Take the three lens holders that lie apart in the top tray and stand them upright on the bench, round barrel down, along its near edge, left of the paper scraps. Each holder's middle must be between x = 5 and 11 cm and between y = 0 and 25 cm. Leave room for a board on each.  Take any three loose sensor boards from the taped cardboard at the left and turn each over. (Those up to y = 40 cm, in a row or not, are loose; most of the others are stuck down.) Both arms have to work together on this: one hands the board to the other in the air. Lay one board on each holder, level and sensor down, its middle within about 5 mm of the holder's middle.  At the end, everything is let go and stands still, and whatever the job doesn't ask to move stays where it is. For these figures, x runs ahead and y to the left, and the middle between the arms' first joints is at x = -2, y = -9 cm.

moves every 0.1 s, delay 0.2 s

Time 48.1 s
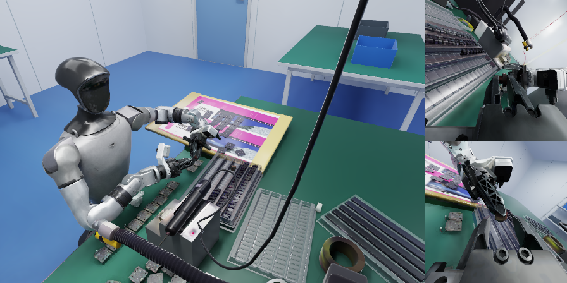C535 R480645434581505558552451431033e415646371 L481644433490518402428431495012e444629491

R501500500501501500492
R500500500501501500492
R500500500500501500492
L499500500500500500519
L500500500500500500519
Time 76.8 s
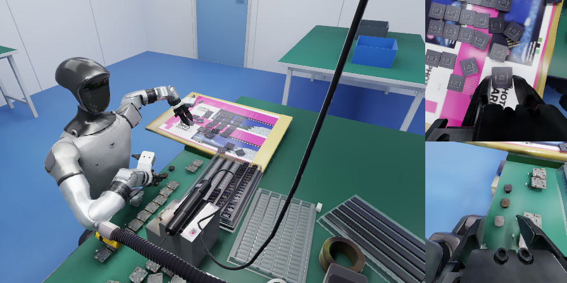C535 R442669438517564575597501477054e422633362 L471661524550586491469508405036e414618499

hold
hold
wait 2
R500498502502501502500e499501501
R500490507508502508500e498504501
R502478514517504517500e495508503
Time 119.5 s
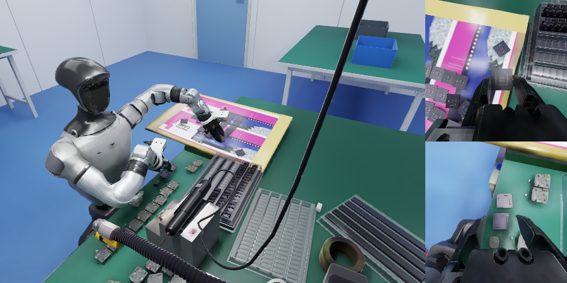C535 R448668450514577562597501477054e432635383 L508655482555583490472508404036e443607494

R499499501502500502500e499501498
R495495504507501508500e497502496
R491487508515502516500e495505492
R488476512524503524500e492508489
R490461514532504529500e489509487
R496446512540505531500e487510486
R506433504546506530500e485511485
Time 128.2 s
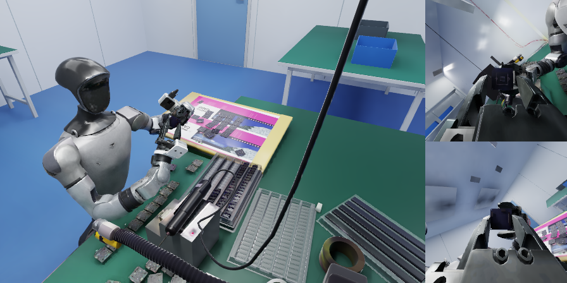C535 R465604432520441578571563530037e419646378 L465603431483475405436576492048e437640489

L503494517
L503494517
Re499503507 L503494517
Re499503507 L503495514
R500499499 L505493509
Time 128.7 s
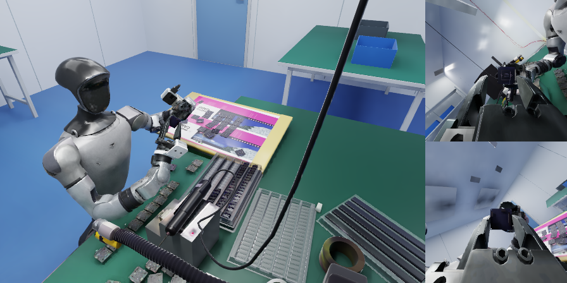C535 R465604432520440578571563530037e419646378 L466601438483475405435576492048e436638490

R501500499 L507492505e505487506
R500497500 L507491503e506486506
R499496500 L507491503
R499496500 L507491503
R498495500 L507492502
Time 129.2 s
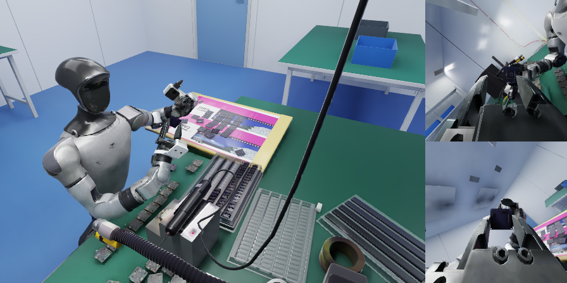C535 R466604432521441578572564529037e419647380 L468599441483476405436576492048e438634492

R498495500 L506493502
R498494500e500502509 L505494501
R498495500e500502509 L505495501
R498497500 L504495501
R500500500 L504496501e503490503
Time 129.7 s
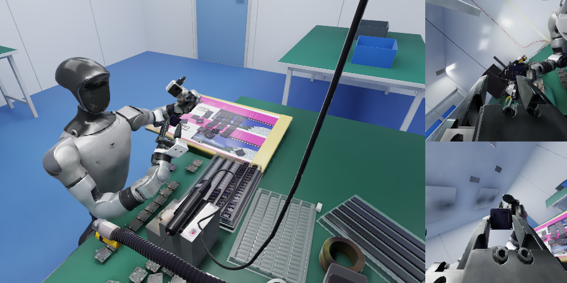C535 R466602432520440578571563530037e420647380 L471596442483475405436576491048e440632492

L503496501e502490503
R499498501 L503495501
R499498501 L504495501
R499498500 L504495501
R499498500 L503495501
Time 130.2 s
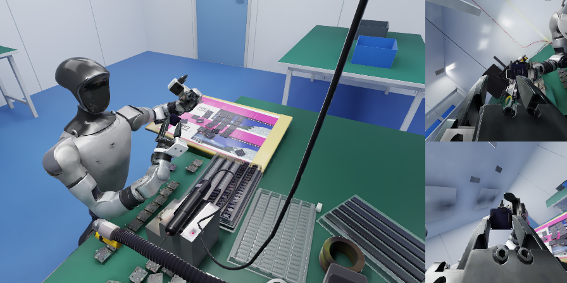C535 R466602432521441578571563529037e420647381 L472595442483475405435576492048e441629492

R498497500 L503495501
R498497500 L503495501
R498497500e500502507 L503495501
R498496500e500501508 L503496500
R499498501 L503496500
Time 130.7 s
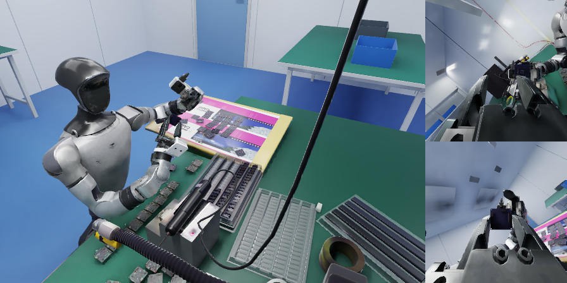C535 R466602432521441578572564529037e420647382 L473593443483475405436576491048e442628492

L502497500e501492502
L501498500e500493502
hold
L500498501
L500498501
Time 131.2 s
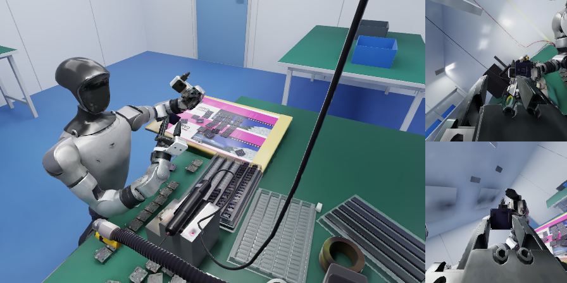C535 R465601432520441578572563530037e420647383 L474592443483475405435576492048e443626493

L500498500
hold
hold
hold
hold
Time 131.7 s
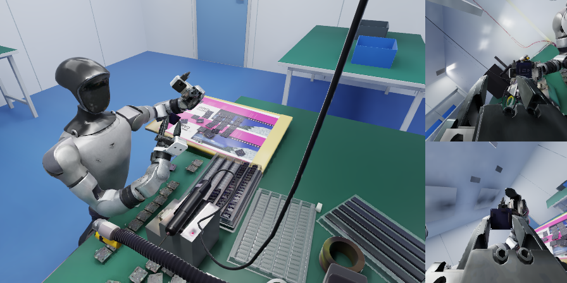C535 R465601433520441578572563530037e420647383 L474592443483475405435576492048e443626493

R498502503497500499490e500500499
R492509514490498497490e502498495
R484520528479496493490e505494490
R475535540467494489490e507491485
R468551543459493486490e509487481
R464567538453493483490e509484478
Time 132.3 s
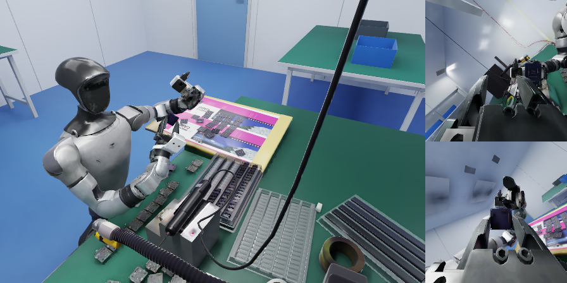C535 R462605438515453587574564521037e421646381 L474592443483475405436576492048e443626493

R465580526450493480490e509481476
R467587509449493478490e509479477
R472588492450493478490e507478477
R478583476453493478490e506477478
R484574465458493479490e504477480
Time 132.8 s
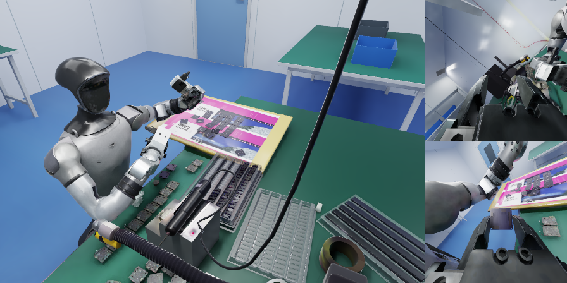C535 R447637450501522597589544489037e425638371 L474592443483475405436576492048e443626493

R490561460465494481490e501479482
R494547461472495484490e500482485
R497532467479496487490e500485489
R500519477486498491490e500490493
R503508489494500495490e500495497
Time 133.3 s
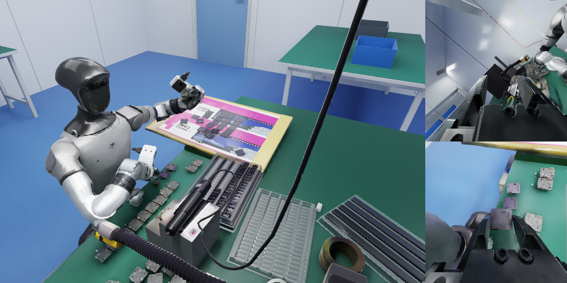C535 R439665436504571570598509485037e426629363 L474592443483475405436576492048e443626493

R503502496
R503499499
R503498500
R503498500
R503498500
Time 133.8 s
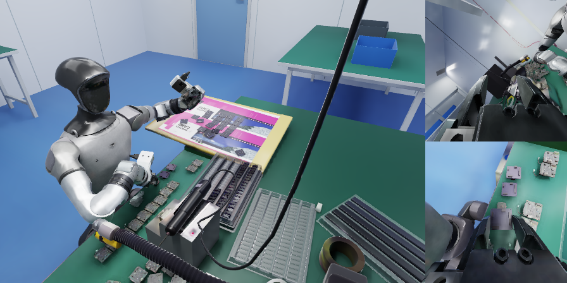C535 R439669431508577564599502486037e426627362 L474592443483475405436576492048e443626493

R503498500
R503498500
R503498500
R503499500
R502500500
hold
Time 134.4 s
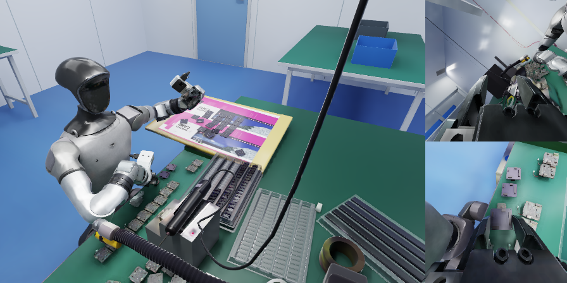C535 R439668432507576564599502486037e426627362 L474592443483475405436576492048e443626493

hold
R502504504
R502508508
R502512511
R501514511
R502514511
R501514511
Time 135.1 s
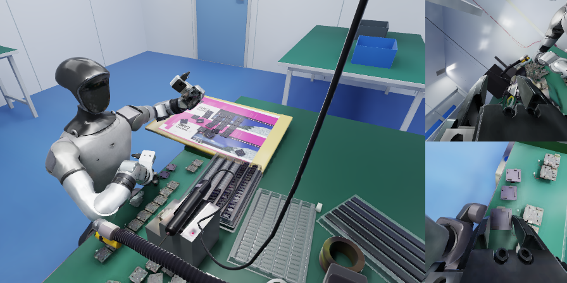C535 R440670435508576564599502486037e427629364 L474592443483475405436576492048e443626493

R501513511
R501511506
R500510502
R499507500
R498505500
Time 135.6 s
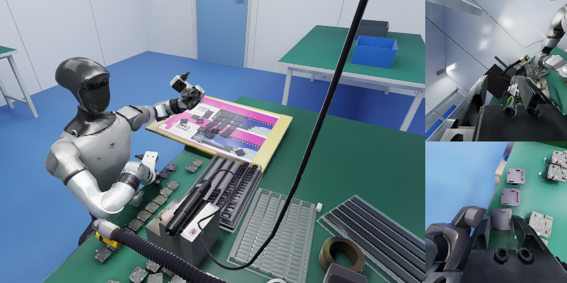C535 R442675439509576564599501485037e428632369 L474592443483475405436576492048e443626493

R498503500
R498502500
R498501500
R497501500
R498501500500500501518
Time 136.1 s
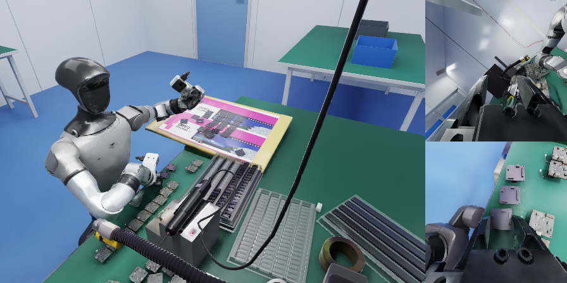C535 R442676439509576564599501485037e428632369 L474592443483475405436576492048e443626493

R498501500500500501518
R499500500500500500513
hold
hold
hold
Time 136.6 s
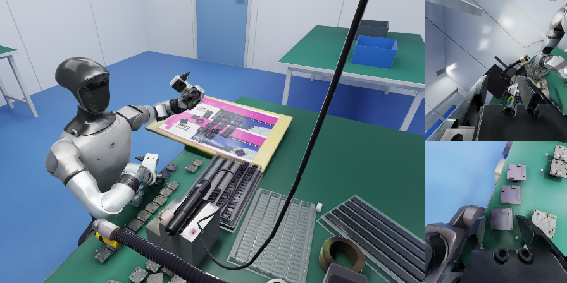C535 R441677439509576564599502485053e428632369 L474592443483475405436576492048e443626493

hold
R500494500
R500488500
R500483500
R500481501
R500481501
R500487500
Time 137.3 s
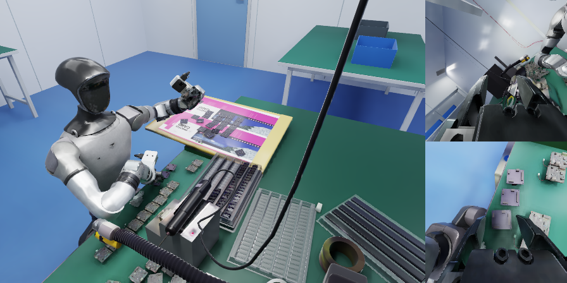C535 R441673439509577564599501485054e429631369 L474592443483475405436576492048e443626493

R500487500
R500485501
R501482501
R500482501
R500482500
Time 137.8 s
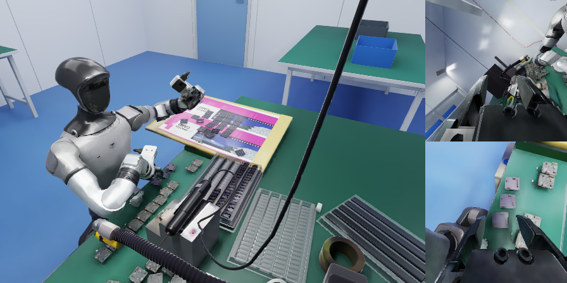C535 R441667439509577564599501485054e430629369 L474592443483475405436576492048e443626493

R499487500
R499493501
R500497501
R501498501
R501498500
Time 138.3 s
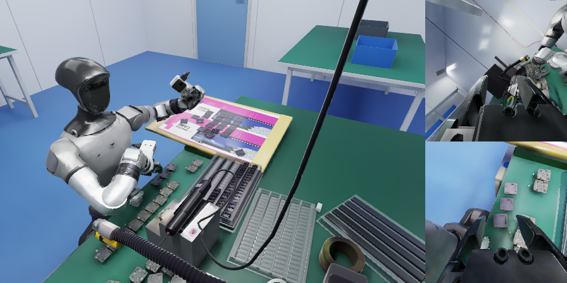C535 R441662439509577564599501485054e432626369 L474592443483475405436576492048e443626493

R501498500
hold
hold
hold
hold
hold
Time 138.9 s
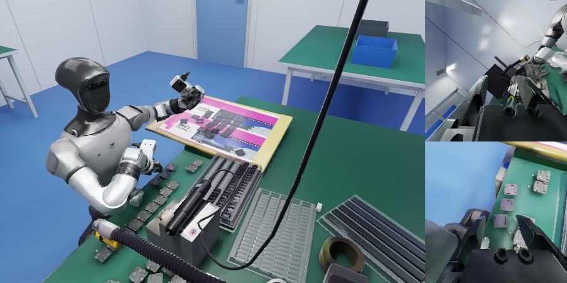C535 R441662439508576564599501485054e432626369 L474592443483475405436576492048e443626493

hold
hold
hold
hold
hold
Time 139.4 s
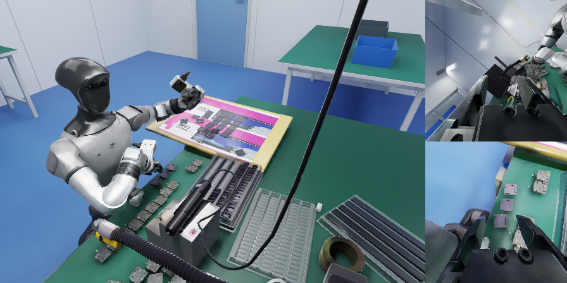C535 R441662439509576564599501485054e432626369 L474592443483475405436576492048e443626493

hold
hold
hold
hold
